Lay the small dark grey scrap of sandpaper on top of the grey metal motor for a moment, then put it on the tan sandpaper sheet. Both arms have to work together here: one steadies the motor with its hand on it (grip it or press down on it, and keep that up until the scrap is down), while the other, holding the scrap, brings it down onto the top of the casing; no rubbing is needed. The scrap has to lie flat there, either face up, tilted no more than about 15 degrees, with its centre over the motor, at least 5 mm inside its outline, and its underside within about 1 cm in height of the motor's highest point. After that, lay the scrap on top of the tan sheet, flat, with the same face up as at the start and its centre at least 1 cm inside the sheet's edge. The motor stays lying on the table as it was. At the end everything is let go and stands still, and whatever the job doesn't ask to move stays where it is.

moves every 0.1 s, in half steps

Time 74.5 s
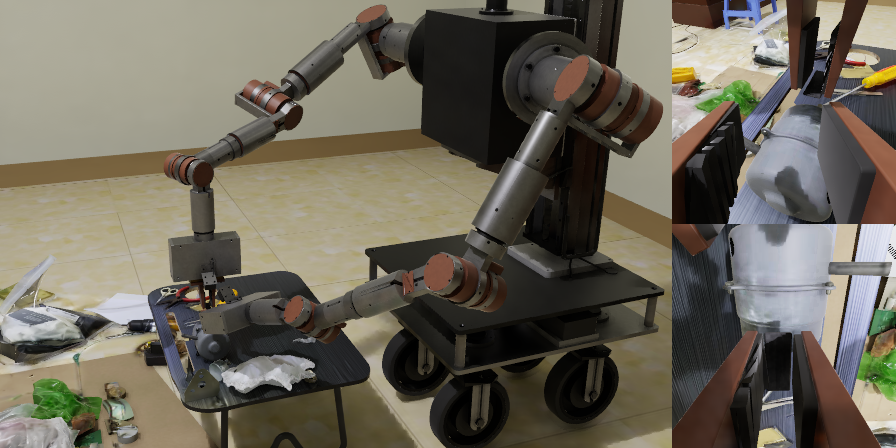C520 R432691635499600500406499466011e472600699 L436689622436535568573501568032e546631540 E500552

hold
hold
R498504499 L496512505501498498488
R498508499 L494524510501498498488
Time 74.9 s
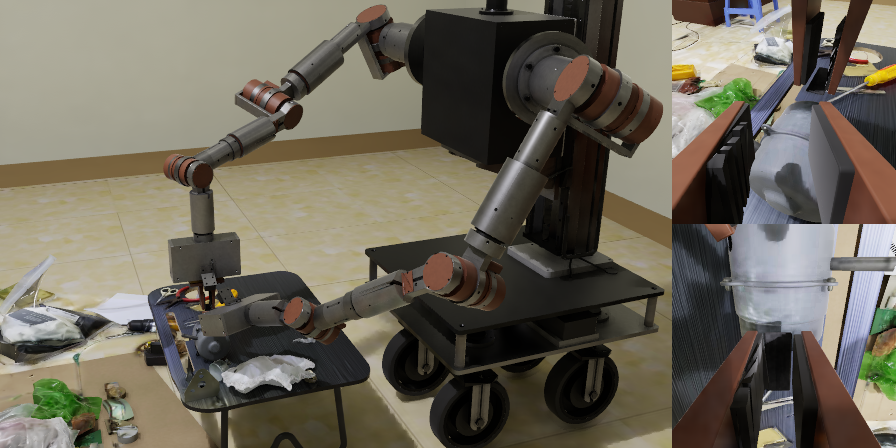C520 R432692636500600500406500466011e472599699 L435691623436536568573501569022e546632542 E500552

R499508497 L495528513501500498486
R499508497500498500500 L494528515499498497488
R500508500e501488492 L497522507e504512534
R501508498 L501514503e508512524
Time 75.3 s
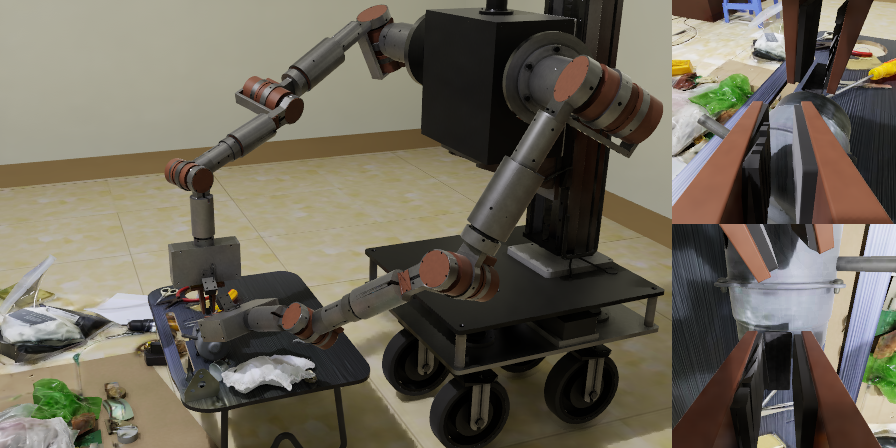C520 R432694636500600500406500466011e472596696 L434695626436536567572500569009e545633548 E500552

R501514498 L501514498
R500518500 L500514500
R500518500 L502514501e502512507
R503514499 L501506498
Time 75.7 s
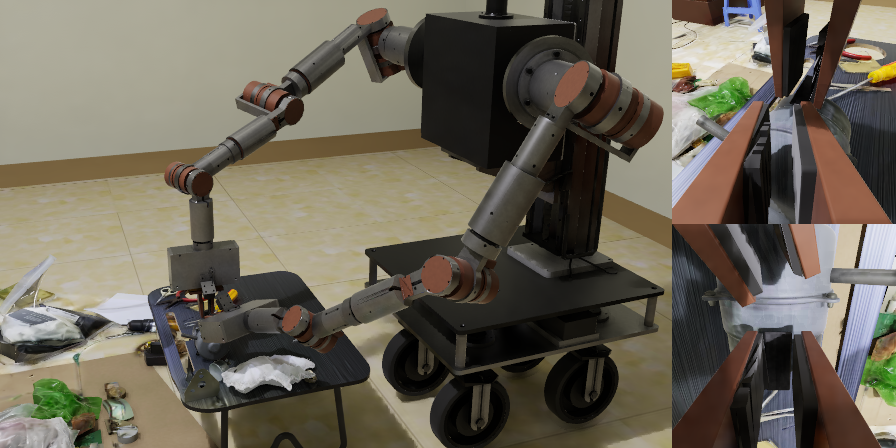C520 R431696634499600500406499465011e473596695 L434695626435535568572500569009e546636549 E500552

R503512499 L501506496
R503512499 L503506499
R501510498 L501506498
R499510497 L501508496e504500517
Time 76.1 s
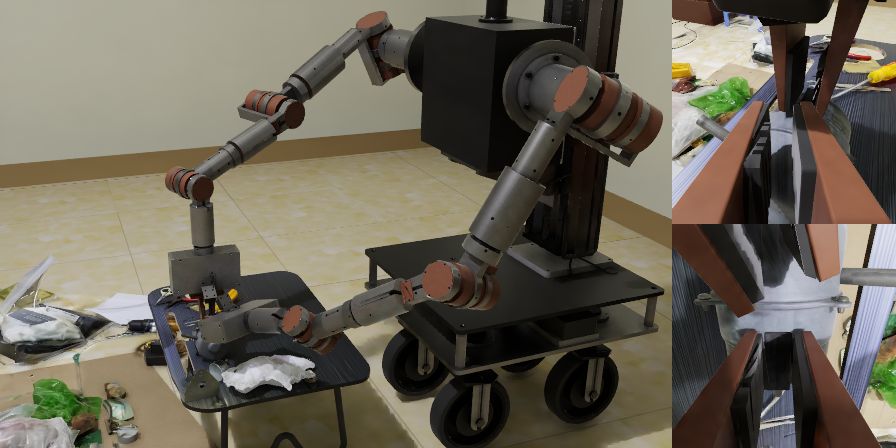C520 R431698634499600500406499465012e473599695 L434695626435535568572500569009e546637548 E500552

R500508500 L501506498e504494521
R511512500 L503504499
R502504501 L503506499
L503506499
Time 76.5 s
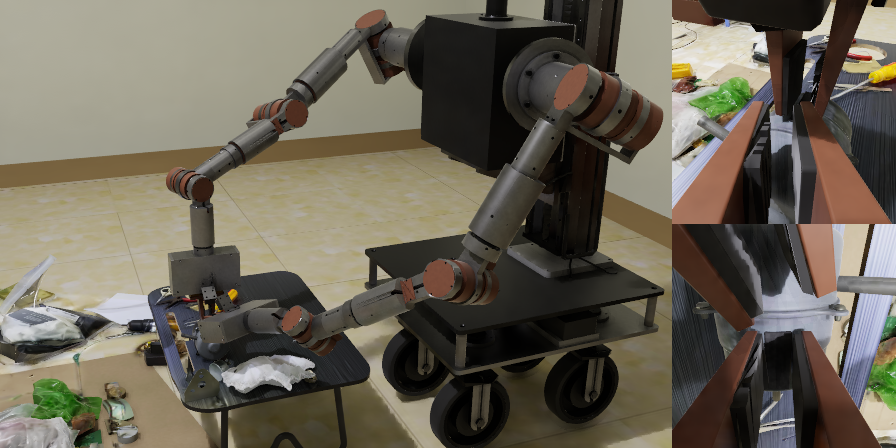C520 R431699634499600499406499465012e475599693 L434695626435535568572500569009e547637549 E500552

L501504498
L501506498
L503506497
L503504499
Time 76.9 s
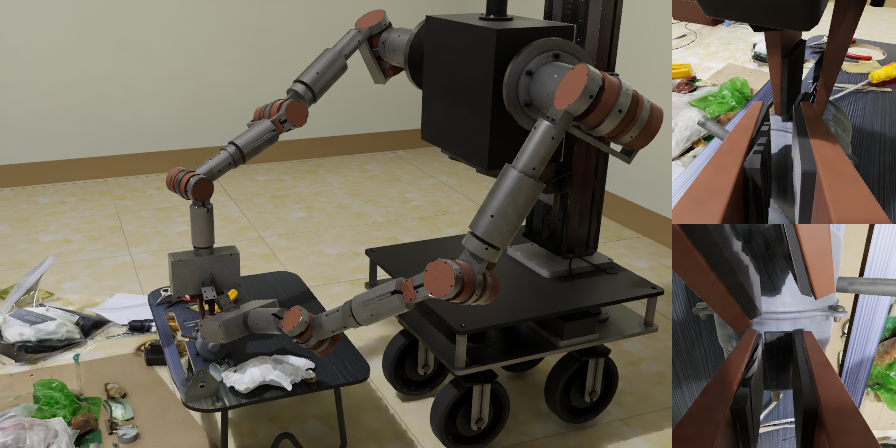C520 R431699634499600499406499465012e475599693 L434695626435535568572500569009e547637550 E500552

L503506499
L503506497
L501504498
L501506498
L503506497
L503504499
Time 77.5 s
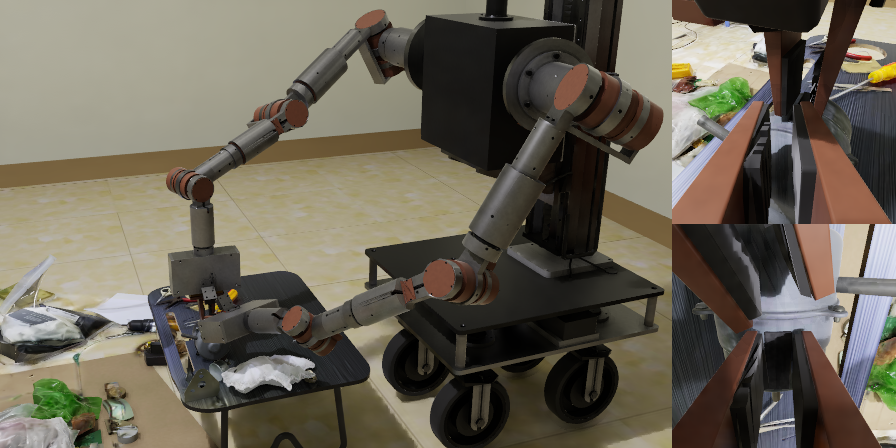C520 R431699634499600499406499465012e475599693 L434695626435535568572500569009e547637549 E500552

L501506498
L501506498
L501504498
L503506497
R500498500 L503506497
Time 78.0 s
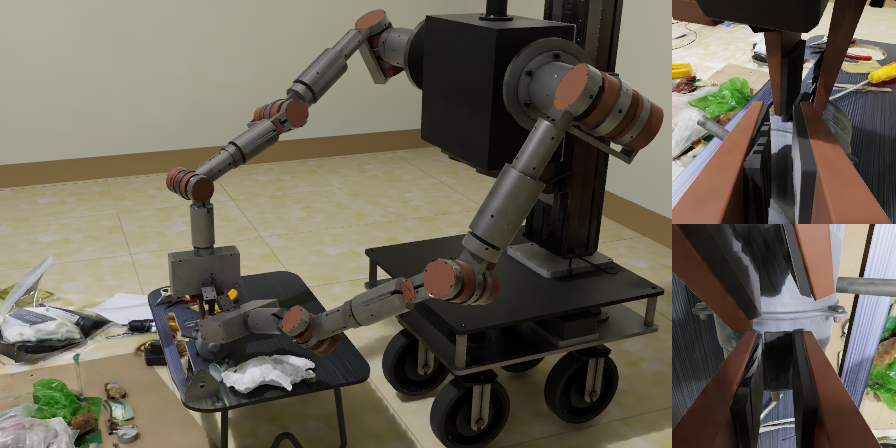C520 R431699634499600500406499465012e475599693 L434695626435535568572500569009e547637550 E500552

R500494500 L503504499
R500490500 L501506498
R500488500 L501506498
R500486500e473438498 L503504499
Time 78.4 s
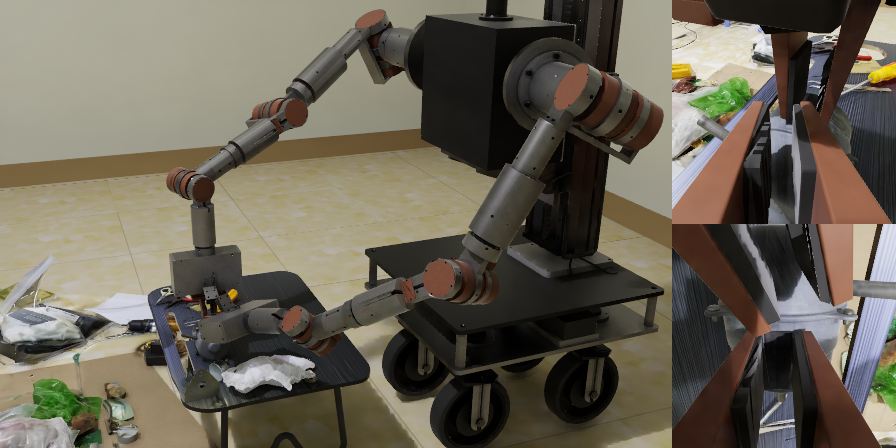C520 R432699634500600500406500465012e474598693 L434695626435535568572500569009e547637550 E500552

R497484501e474432496 L503506497
R496482499 L501506496
R496494500 L501504498
L503506499
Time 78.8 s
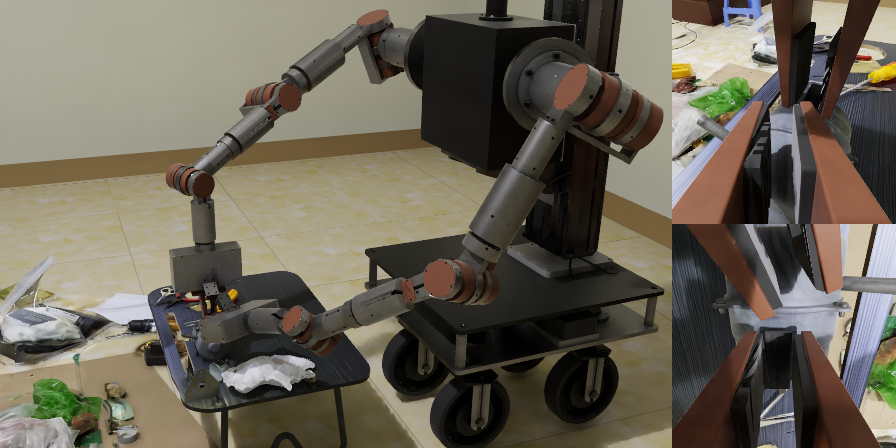C520 R432696634500600500406500465012e471590693 L434695626435535568572500569009e547637549 E500552

L503506499
L501506498
L501506496
L503504497
L503506499
L501506498
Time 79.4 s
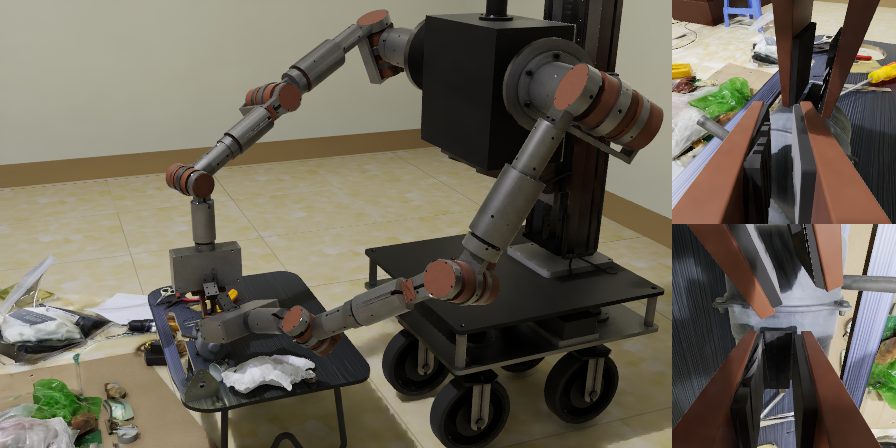C520 R432697634500600500406500465012e471590693 L434695626435535568572500569009e547637549 E500552

L501504498
L501506498
L503506497
L501504496
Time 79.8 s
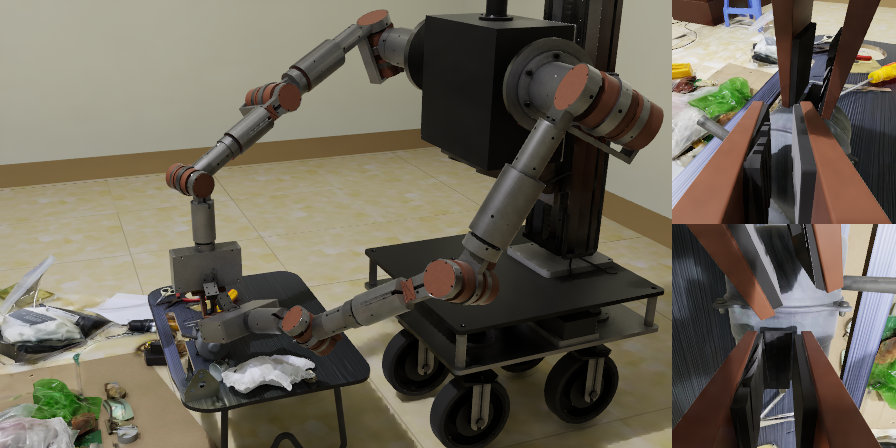C520 R432697634500600500406500465012e471590693 L434695626435535568572500569009e547637550 E500552

L501506498
L503506499
L503506499
L501506498
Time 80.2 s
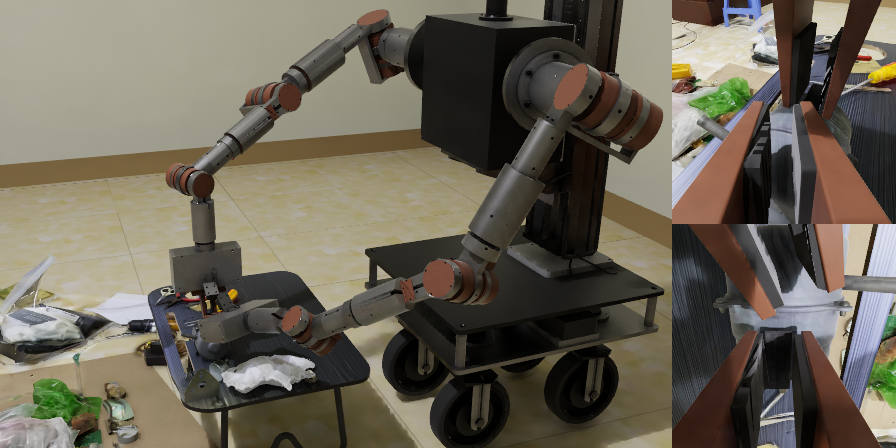C520 R432697634500600500406500465012e471590693 L434695626435535568572500569009e547637550 E500552

L501504496
L503504497
L503506499
L503506499
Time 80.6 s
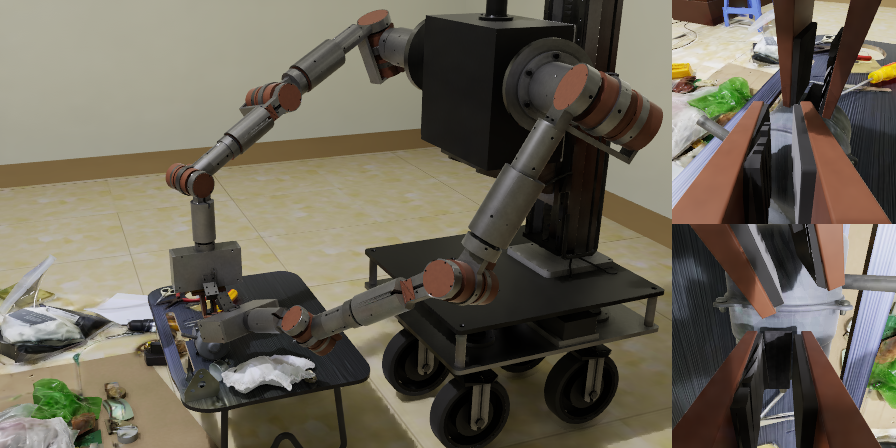C520 R432697634500600500406500465012e471588693 L434695626435535568572500569009e547637549 E500552

L503506499
R499496513500504500500 L501506498
R499492525500508500500 L501504498
R492480553500516500500 L504490495
R488470573500526500500 L505476493
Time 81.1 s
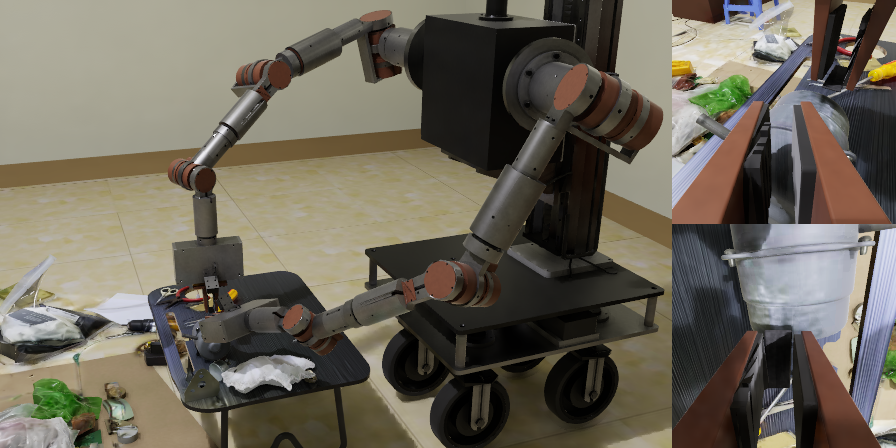C520 R432695642500600500403500474012e465575696 L435695625435536567572499570009e548637546 E500552

R487474587500540500500 L520460478500502500511
R486486595500552500500 L535450462499502502511
R485494597500556500500 L546456449499500502517e541496409
R485500597500558500500 L553460442500500500514
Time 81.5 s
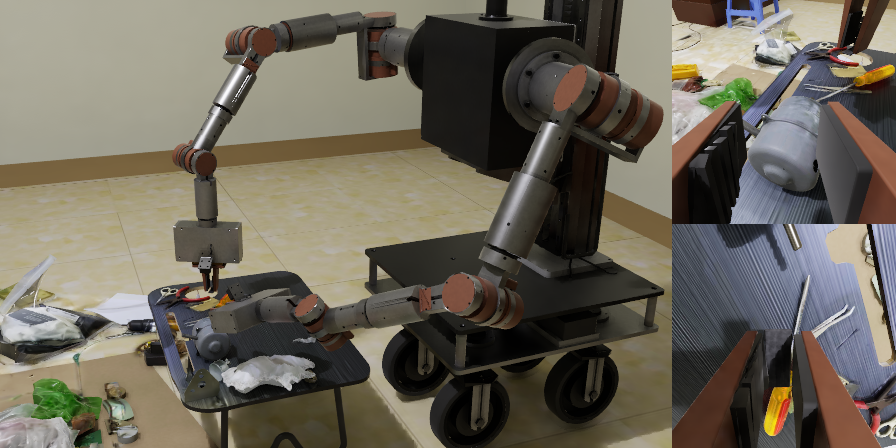C520 R430693663500600499401500514011e457559704 L443685617435536567572499569032e553636530 E500552

R489504603501560498500 L541470456498500499509
R489504603501562498500 L524482471498500499506
R490504595500558500500 L510494485
R488504590500554500500 L503500497
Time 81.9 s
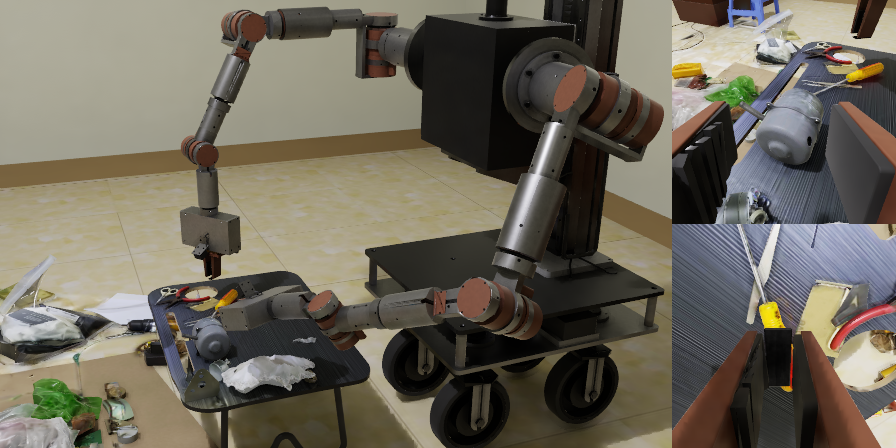C520 R428694681500600499415501552011e452553713 L447682612435536567572500569039e557634521 E500552

R491502565500538500500 Le507508505
R494500541502522501500
R497500518500512500500
hold
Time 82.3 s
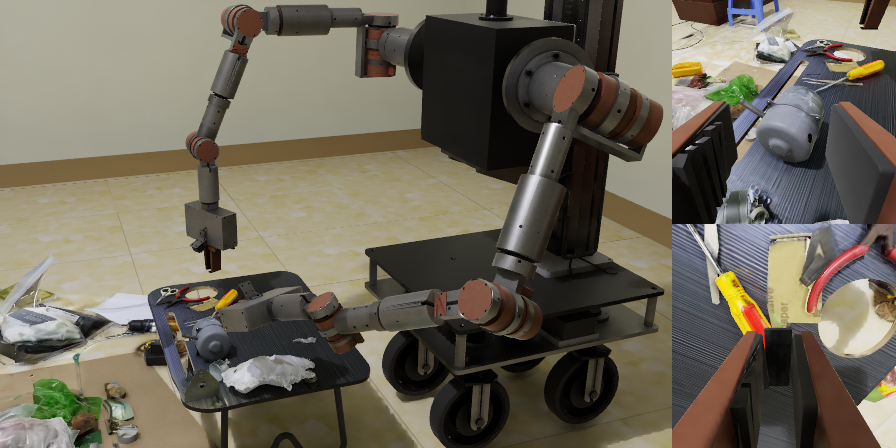C520 R426694692500600499428500569011e449551718 L447682612436537567572500569039e557634521 E500552

hold
hold
hold
hold
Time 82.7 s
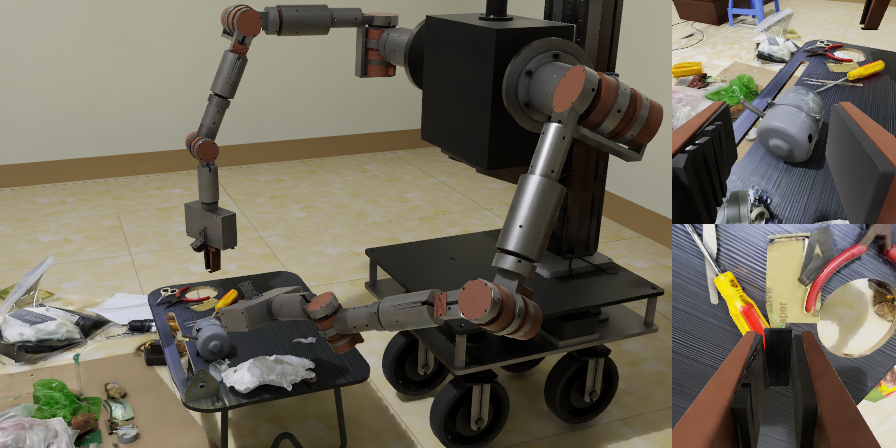C520 R426694692500600499428500570011e449551718 L447682612436537567572500569039e557634521 E500552

hold
R498512499
R497524497
R491550494503502499500
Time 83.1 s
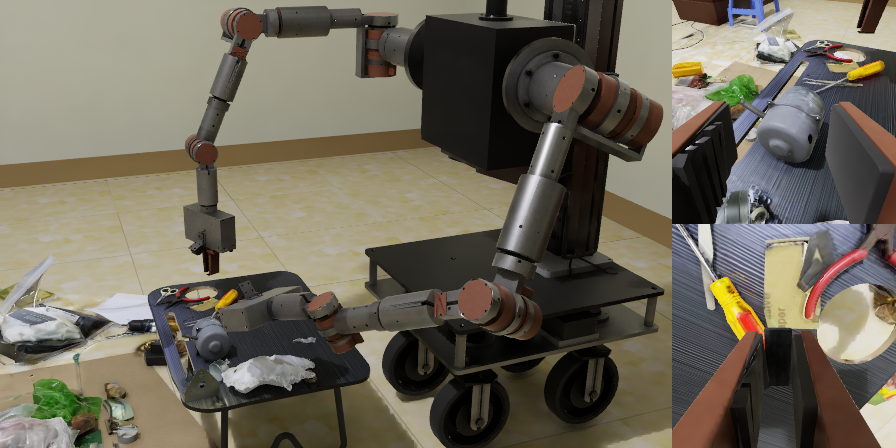C520 R425697691499600499428500570011e449555718 L447682612436537567572500569039e557634521 E500552

R488572493
R491568494
R498562499
R502550501
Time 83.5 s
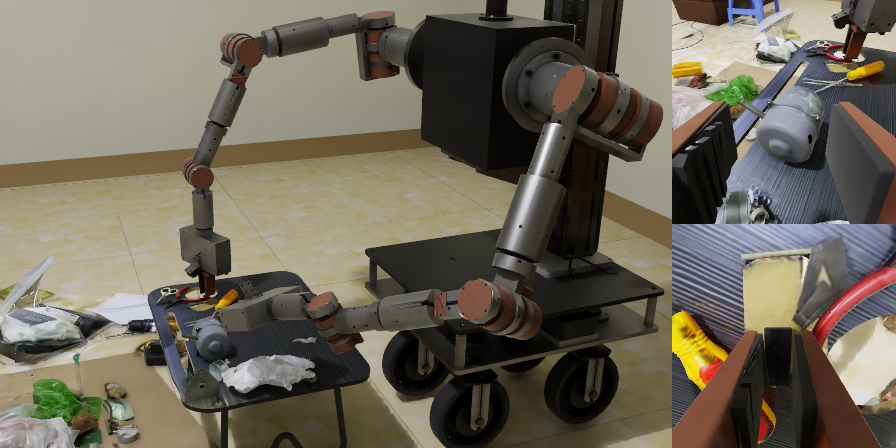C520 R422711691499600500429500570011e449568716 L447682612436537567572500569039e557634521 E500552

R502536501
R502524501
R502514501
R502506501
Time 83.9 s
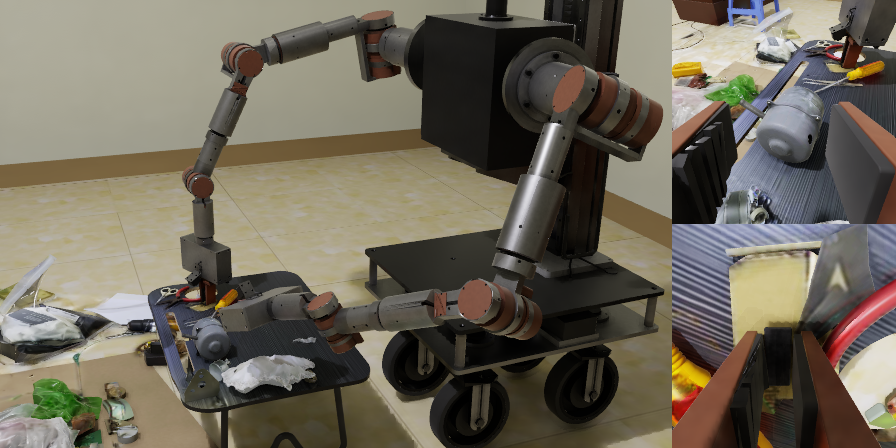C520 R422715691500600500429500570011e449573716 L447682612436537567572500569039e557634521 E500552

hold
hold
hold
R500500500500502500514
R500500500500502500509
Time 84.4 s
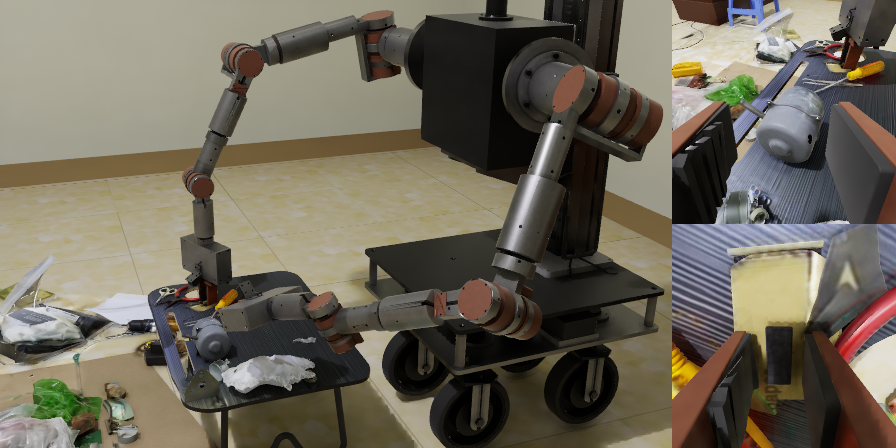C520 R422715690500600500429500571021e449573716 L447682612436537567572500569039e557634521 E500552

hold
hold
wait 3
R500486500
R501474498
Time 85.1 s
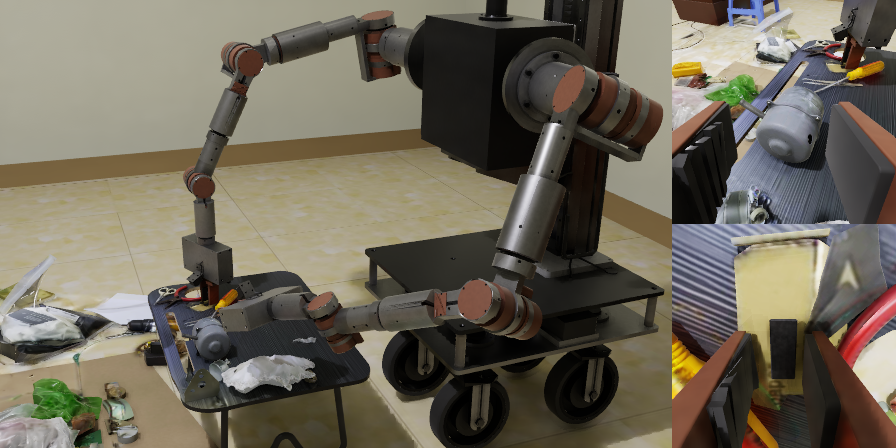C520 R424714691500600500429500571021e449571716 L447682612436537567572500569039e557634521 E500552

R498448499500500500505
R498424499500500500505
R496418499499500502515
R495418496499500502514
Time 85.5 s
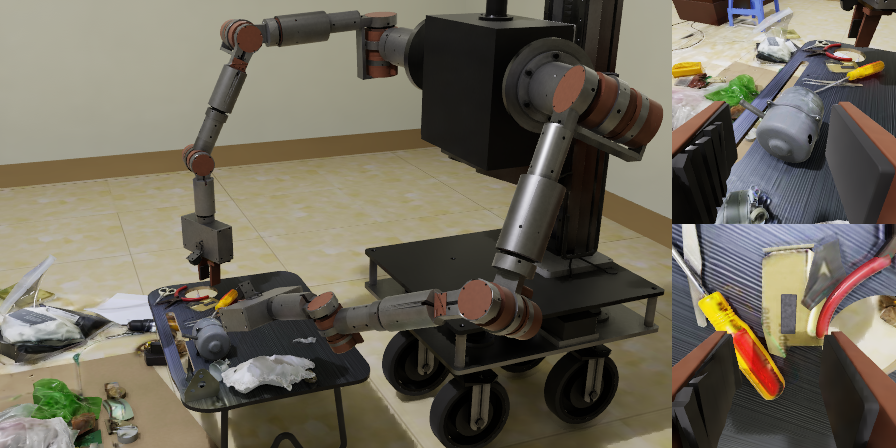C520 R424699690500600500429500571038e449558716 L447682612436537567572500569039e557634521 E500552

R497438497500500500508
R496460499499500502505
R498482499
R498494499
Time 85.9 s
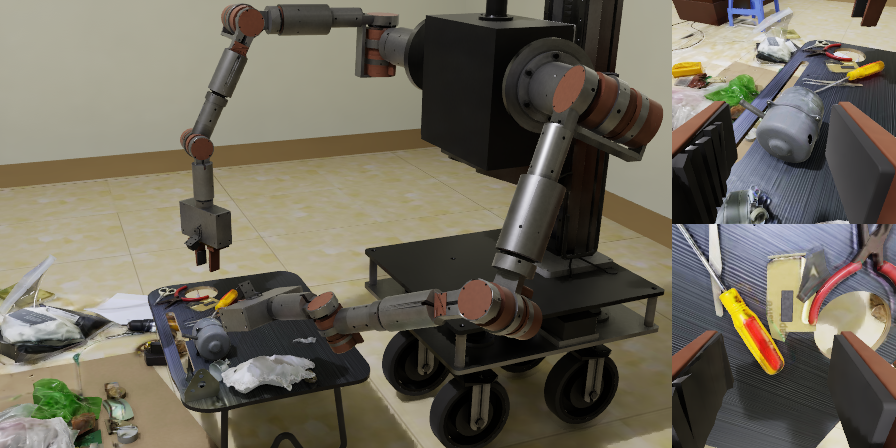C520 R424692690500600500429500571044e450550717 L447682612436537567572500569039e557634521 E500552

hold
hold
hold
hold
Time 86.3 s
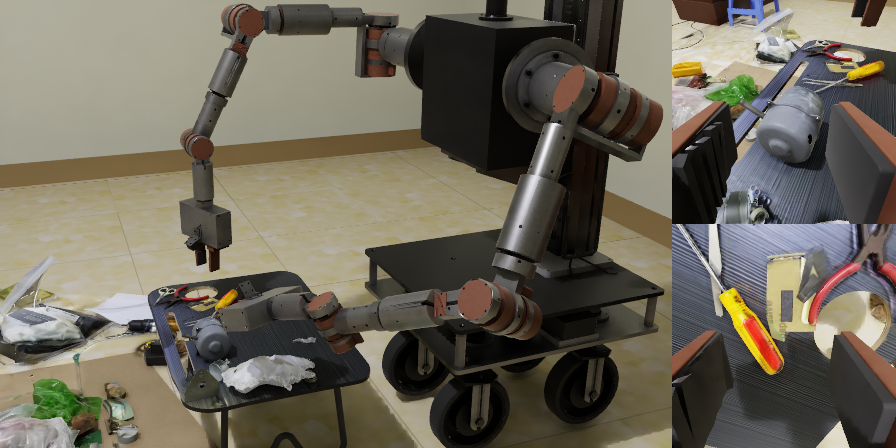C520 R424692690500600500429500571044e450550717 L447682612436537567572500569039e557634521 E500552

hold
hold
hold
hold
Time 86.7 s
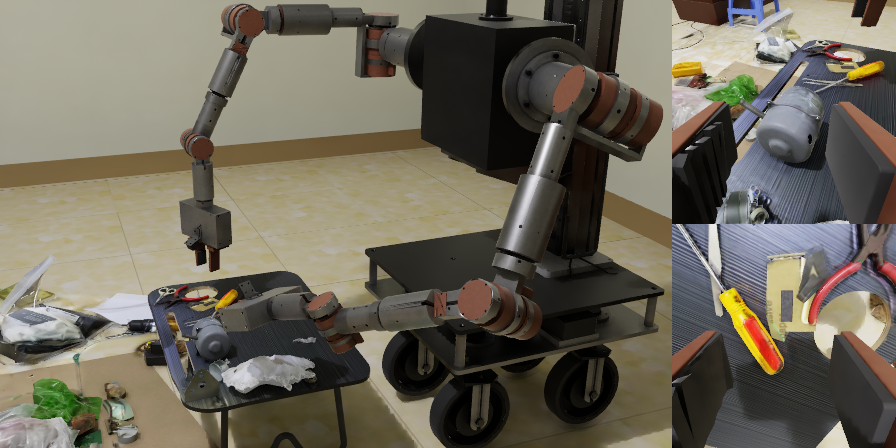C520 R424692690500600500429500571044e450550717 L447682612436537567572500569039e557634521 E500552

hold
hold
hold
hold
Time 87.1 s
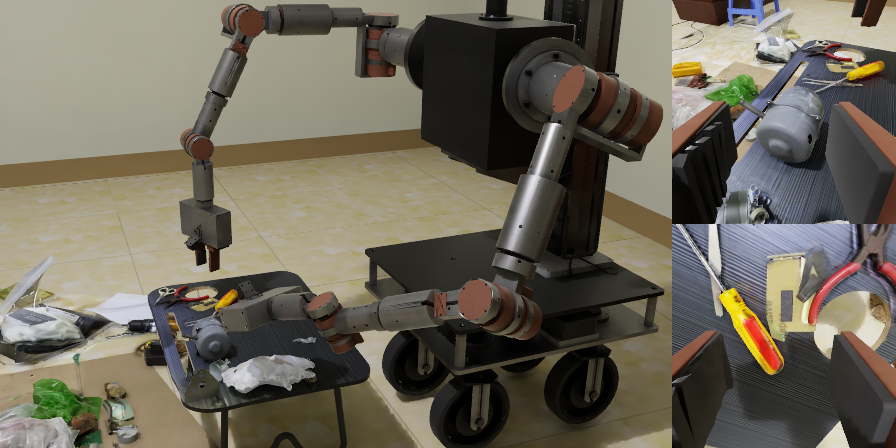C520 R424692690500600500429500571044e450550717 L447682612436537567572500569039e557634521 E500552

done
